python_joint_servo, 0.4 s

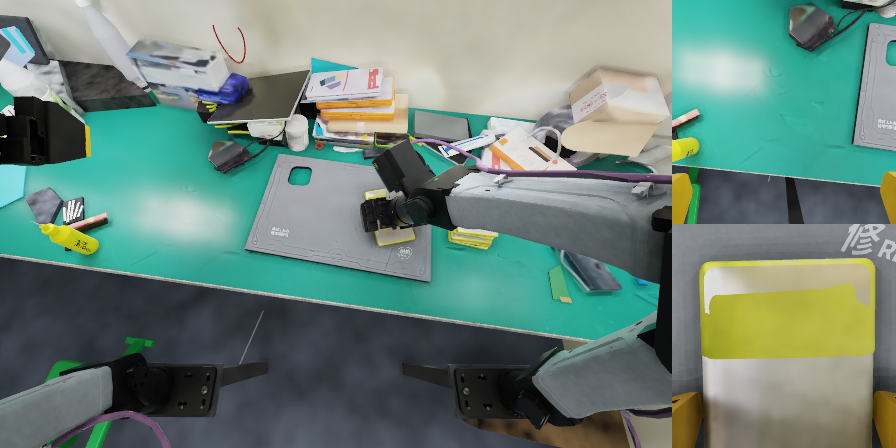R joints 33 104 59 -23 9 21, 337 -119 25, 39 7 -92, 18 -98 0, 83. L joints 12 76 97 -82 7 11, 276 347 313, 49 -3 -87, -2 -100 2, 92. Camera 58 1 552, 43 0 -90, 1 -100 0
right.servo_j([0.584, 1.816, 1.026, -0.401, 0.159, 0.367])
right.gripper.move(0.083)
left.servo_j([0.204, 1.326, 1.696, -1.437, 0.128, 0.184])
left.gripper.move(0.092)

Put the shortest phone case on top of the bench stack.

right.servo_j([0.560, 1.677, 1.049, -0.467, 0.158, 0.365])
right.gripper.move(0.072)
left.gripper.move(0.093)
